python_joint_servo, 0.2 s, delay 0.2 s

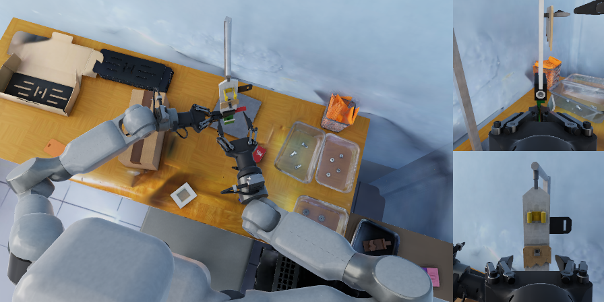R joints 47 26 -114 134 73 26 39, 492 -64 308, 83 54 -12, 55 -84 0, 73. L joints 31 -51 16 -98 -38 20 20, 546 -31 166, 50 -81 -30, -85 -52 -1, 5. Camera 123 -169 1282, 26 9 -96, 31 -95 0
right.servo_j([0.828, 0.452, -1.988, 2.342, 1.272, 0.457, 0.674])
right.gripper.move(0.073)
left.servo_j([0.535, -0.886, 0.278, -1.703, -0.655, 0.348, 0.353])
left.gripper.move(0.005)

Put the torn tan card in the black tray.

right.servo_j([0.826, 0.455, -1.986, 2.335, 1.277, 0.455, 0.678])
right.gripper.move(0.074)
left.gripper.move(0.000)
